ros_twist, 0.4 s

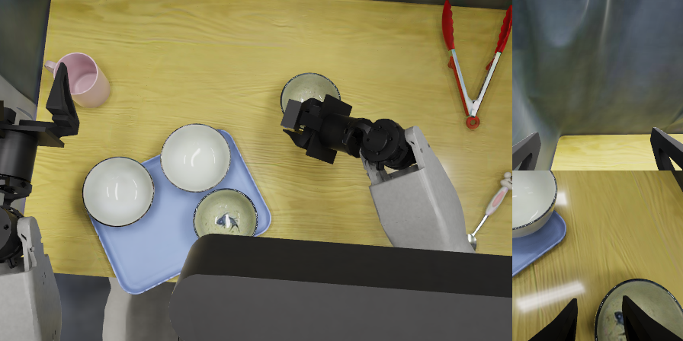R 413 9 112, 32 66 -68, 95 -24 20, 36. L 383 365 365, 100 0 -7, 0 -100 0, 89. Camera 160 55 1006, 18 1 -98, 7 -100 0

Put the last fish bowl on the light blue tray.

right_twist: {linear: {x: 0.001, y: 0.000, z: -0.018}, angular: {x: 0.00, y: 0.01, z: 0.00}}
right_gripper: {position: 0.036}
left_twist: {linear: {x: 0.000, y: 0.000, z: 0.000}, angular: {x: 0.00, y: 0.00, z: 0.00}}
left_gripper: {position: 0.089}
